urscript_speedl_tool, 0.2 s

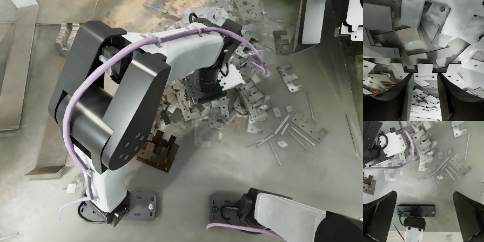R 215 248 208, 2 89 46, 100 0 -5, 87. L 18 536 251, 1 100 2, 31 2 -95, 35. Camera 564, -2 95 33, 100 2 0

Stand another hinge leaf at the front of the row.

speedl(in_tool([0.000, 0.000, 0.000, 0.00, 0.00, 0.00]), a=5) # right
rq_move(0) # right
speedl(in_tool([-0.002, -0.002, 0.001, -0.02, -0.01, 0.00]), a=5) # left
rq_move(150) # left
